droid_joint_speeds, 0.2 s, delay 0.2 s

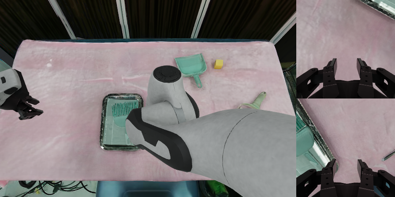R joints 4 9 23 -141 8 141 -1, 387 -20 103, -18 7 -98, -39 -92 1, 40. L joints 17 -2 9 -143 -20 140 54, 440 421 173, 12 -18 -98, -85 -53 -1, 39. Camera 204 -6 833, 39 2 -92, 3 -100 -1

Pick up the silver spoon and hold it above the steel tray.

[-0.14, -0.17, -0.15, -0.18, 0.36, -0.09, -0.08, 0.53, 0.00, 0.00, 0.00, 0.00, 0.00, 0.00, 0.00, 0.54]
